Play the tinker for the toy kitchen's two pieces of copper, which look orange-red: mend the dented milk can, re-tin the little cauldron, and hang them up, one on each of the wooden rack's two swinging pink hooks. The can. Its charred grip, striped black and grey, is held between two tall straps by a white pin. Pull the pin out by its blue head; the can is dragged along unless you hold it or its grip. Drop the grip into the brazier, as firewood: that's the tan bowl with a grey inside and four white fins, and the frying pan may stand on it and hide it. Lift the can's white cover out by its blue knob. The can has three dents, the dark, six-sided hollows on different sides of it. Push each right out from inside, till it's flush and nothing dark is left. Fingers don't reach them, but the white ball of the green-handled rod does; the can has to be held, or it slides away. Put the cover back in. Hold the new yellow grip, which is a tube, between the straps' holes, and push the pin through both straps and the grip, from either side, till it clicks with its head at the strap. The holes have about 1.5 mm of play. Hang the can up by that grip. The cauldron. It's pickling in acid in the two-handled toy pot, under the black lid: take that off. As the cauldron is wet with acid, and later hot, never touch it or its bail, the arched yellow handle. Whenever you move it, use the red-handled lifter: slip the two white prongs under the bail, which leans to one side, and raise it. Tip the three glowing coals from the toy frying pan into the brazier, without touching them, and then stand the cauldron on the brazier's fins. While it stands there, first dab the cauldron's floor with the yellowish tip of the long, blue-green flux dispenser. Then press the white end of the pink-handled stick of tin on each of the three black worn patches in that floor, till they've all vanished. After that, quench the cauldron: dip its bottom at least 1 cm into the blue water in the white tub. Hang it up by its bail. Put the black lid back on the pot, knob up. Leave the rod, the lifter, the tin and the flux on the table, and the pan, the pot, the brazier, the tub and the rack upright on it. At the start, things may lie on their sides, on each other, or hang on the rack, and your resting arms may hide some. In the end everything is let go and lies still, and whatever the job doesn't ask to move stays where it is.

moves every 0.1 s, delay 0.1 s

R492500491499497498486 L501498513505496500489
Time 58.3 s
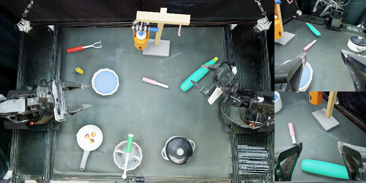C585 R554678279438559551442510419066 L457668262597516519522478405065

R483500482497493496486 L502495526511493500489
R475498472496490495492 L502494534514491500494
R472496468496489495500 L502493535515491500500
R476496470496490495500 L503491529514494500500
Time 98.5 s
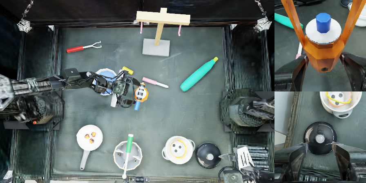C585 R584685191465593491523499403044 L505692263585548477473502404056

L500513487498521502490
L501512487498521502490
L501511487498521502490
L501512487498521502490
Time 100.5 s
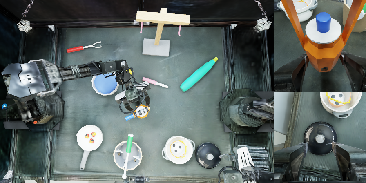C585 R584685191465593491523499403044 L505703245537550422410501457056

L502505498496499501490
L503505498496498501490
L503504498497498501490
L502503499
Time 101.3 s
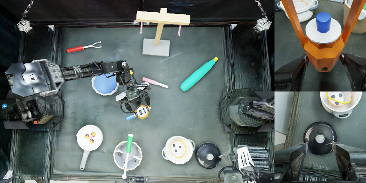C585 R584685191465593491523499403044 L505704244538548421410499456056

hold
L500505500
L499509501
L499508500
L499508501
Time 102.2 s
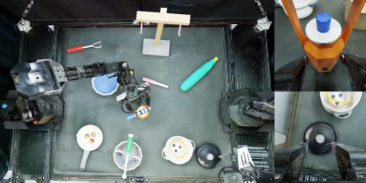C585 R584685191465593491523499403044 L506708244538548421410500457056

L498508501
L497510501
L497507501
L497504501
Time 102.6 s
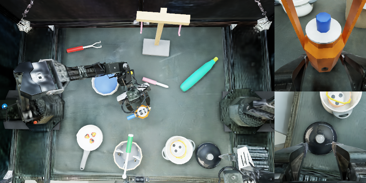C585 R584685191465593491523499403044 L506710244538548421410500457056

L497502501
L497502501
L497502500
L497502500
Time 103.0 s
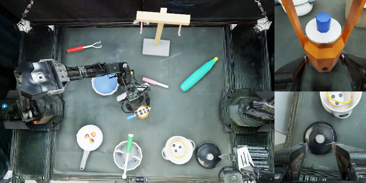C585 R584685191465593491523499403044 L505711244538548421410500457056

L499501501
hold
hold
L499500501500500500514
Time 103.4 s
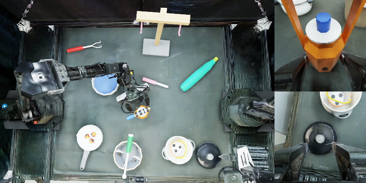C585 R584685191465593491523499403044 L505711244538548421410499457056

L499500501500500501511
L500500501501500500509
hold
hold
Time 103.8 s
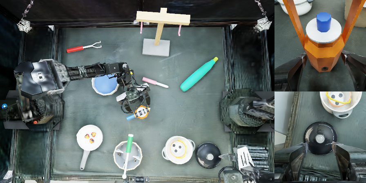C585 R584685191465593491523499403044 L505711244537548421410499457065

hold
hold
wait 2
L499495504
L496492509
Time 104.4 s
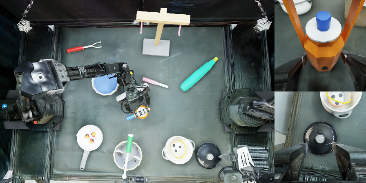C585 R584685191465593491523499403044 L505712244537549421410499457065

L496489513
L495488514
L495485512
L495483512
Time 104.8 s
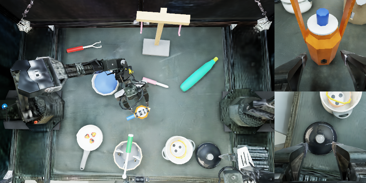C585 R584685191465593491523499403044 L503709248537549421410499457065

L493474514
L493465517500499499500
L493464517
R494498500501499499500 L484472515500496501500
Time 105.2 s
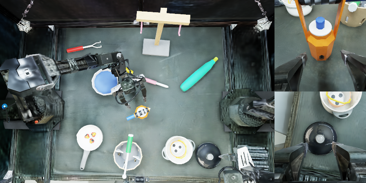C585 R584685191465593491523499403044 L500701253538548421410498456065

R488496500502500498500 L473481513500492503500
R483493500502501498500 L465485513499490505500
R475491501503501497500 L461492507500488506500
R470489502503500496500 L460497501500487507500
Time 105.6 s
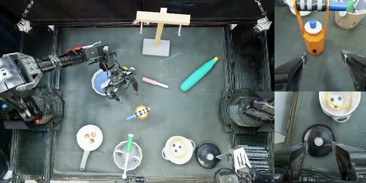C585 R580684191467594493525501403044 L490695258543550425415494448065

R471489503502501496500 L466500497500488506500
R468488504501501496500 L478499490503487504500
R465488505501500495500 L488496485507485502500
R470489505500501496500 L495495485506488501500
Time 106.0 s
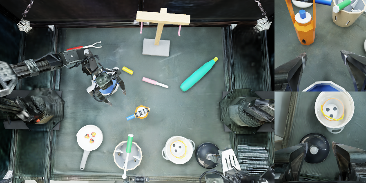C585 R570681192472596497527505404044 L479693258552555434426491434065

R470489508499501497500 L503491480507489499500
R467489509500499497500 L508488479508487497500
R471490509 L509489480507489497500
R470490512498500498500 L510484479505489495500
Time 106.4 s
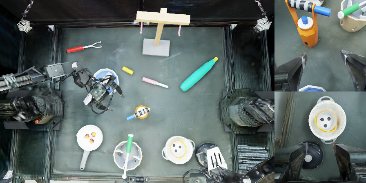C585 R559678195477597498528505404044 L480689253562560449437500422065

R468489513498499497500 L512478479505487493500
R471490512 L510480481504490494500
R471490515498500499500 L508479481502489494500
R470489516497498499500 L508477482500486493500
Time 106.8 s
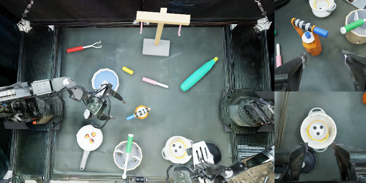C585 R549676200480598498530504405044 L484681247574557463449509414065

R473490515 L507480484500488494500
R473489519497500500500 L505482485498488495500
R471489520497498500500 L504483488496485495500
R475490517497499500500 L503486489497488496500
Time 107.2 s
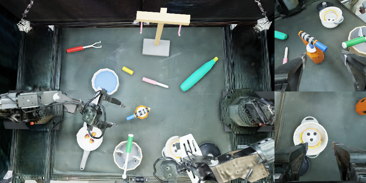C585 R540673206482598496534502406044 L486672243583549476466512407065

R475490521497499501500 L503490490496488497500
R474488522497498502500 L503493493495485498500
R477489521497499502500 L503496494496488498500
R477490524497500502500 L502499493497488500500
